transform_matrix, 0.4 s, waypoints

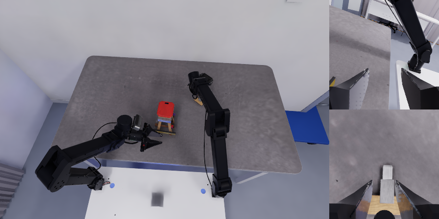R 551 -242 53, 39 -34 -85, -64 -77 1, 29. L 193 -3 175, -4 -98 -20, -94 -4 35, 42. Camera -108 -41 973, 50 3 -86, 5 -100 0
right matrix: 0.657 -0.644 0.392 0.551 -0.545 -0.765 -0.343 -0.242 0.520 0.012 -0.854 0.053; gripper: 0.029
left matrix: 0.348 -0.937 -0.038 0.193 -0.203 -0.035 -0.978 -0.003 0.915 0.348 -0.203 0.175; gripper: 0.042

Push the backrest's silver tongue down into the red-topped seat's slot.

right matrix: 0.696 -0.650 0.304 0.519 -0.594 -0.760 -0.266 -0.216 0.404 0.005 -0.915 0.062; gripper: 0.081
left matrix: 0.182 -0.981 0.073 0.197 -0.162 -0.104 -0.981 0.004 0.970 0.167 -0.178 0.180; gripper: 0.036
